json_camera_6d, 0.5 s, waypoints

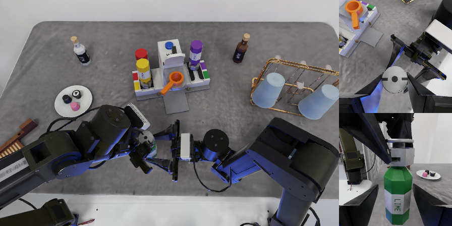R -58 101 624, -100 -4 4, 5 -89 46, 58. L -61 70 569, 49 2 87, 63 68 -37, 39. Camera 726, -1 -46 -89
{"right": {"position": [-0.058, 0.101, 0.624], "rotation": [-0.016, -0.459, -0.889, 0.052, -0.888, 0.457], "gripper": 0.058}, "left": {"position": [-0.061, 0.070, 0.569], "rotation": [0.601, -0.729, -0.327, 0.629, 0.685, -0.368], "gripper": 0.039}}

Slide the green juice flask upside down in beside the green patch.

{"right": {"position": [-0.057, 0.100, 0.628], "rotation": [-0.023, -0.465, -0.885, 0.067, -0.884, 0.462], "gripper": 0.000}, "left": {"position": [-0.061, 0.070, 0.569], "rotation": [0.601, -0.729, -0.328, 0.629, 0.685, -0.369], "gripper": 0.000}}
